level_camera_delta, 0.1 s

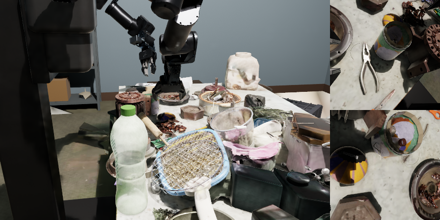R 16 371 1137, -7 87 49, 99 0 15, 97. L -80 324 1452, 10 81 -58, -85 37 38, 34. Camera 476, 0 34 94, 100 -1 0

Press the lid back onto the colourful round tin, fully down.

R499526511500500500501 L500500500500500500499
